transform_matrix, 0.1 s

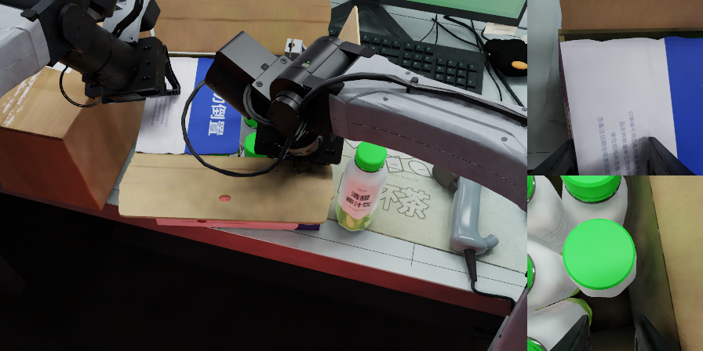R 307 -86 174, 51 -15 -85, -24 -97 3, 30. L 392 105 191, 34 -38 -86, -20 -92 33, 44. Camera -121 -6 751, 54 -3 -84, -6 -100 0
right matrix: 0.827 -0.240 0.509 0.307 -0.187 -0.970 -0.153 -0.086 0.530 0.032 -0.847 0.174; gripper: 0.030
left matrix: 0.917 -0.203 0.342 0.392 -0.063 -0.923 -0.379 0.105 0.393 0.327 -0.860 0.191; gripper: 0.044

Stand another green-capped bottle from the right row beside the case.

right matrix: 0.824 -0.235 0.515 0.307 -0.187 -0.972 -0.143 -0.086 0.534 0.022 -0.845 0.179
left matrix: 0.941 -0.193 0.278 0.382 -0.086 -0.931 -0.354 0.104 0.327 0.309 -0.893 0.163; gripper: 0.041
